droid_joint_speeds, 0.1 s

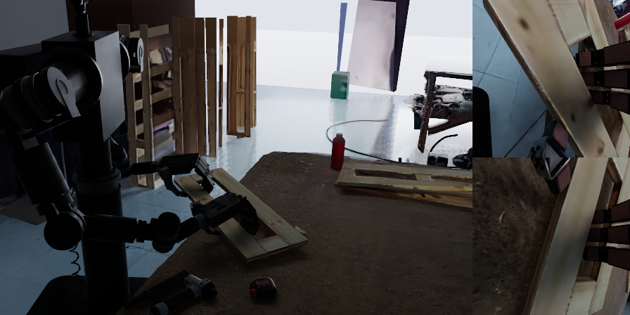R joints 114 -79 -111 -58 -41 -38 51, 556 -144 44, -5 93 -36, 99 0 -13, 55, tips -38 86 162, -14 164 189, -24 180 158, -26 194 127. L joints 92 88 141 78 114 -52 72, 386 180 42, 53 -75 -39, -78 -61 11, 57, tips -32 -94 161, -8 -174 182, -28 -181 147, -32 -191 113. Torso joints 27. Base. Camera 666 -1796 919, -5 94 -34, 100 5 0

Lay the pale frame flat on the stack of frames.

[0.00, 0.01, -0.06, -0.20, -0.09, 0.27, 0.13, 0.56, 0.000, 0.000, 0.000, 0.000, 0.000, 0.000, 0.000, 0.000, 0.000, 0.000, 0.000, 0.000, 0.01, -0.10, -0.13, 0.24, -0.07, 0.27, 0.08, 0.54, 0.000, 0.000, 0.000, 0.000, 0.000, 0.000, 0.000, 0.000, 0.000, 0.000, 0.000, 0.000, 0.000, 0.000, 0.000, 0.00]
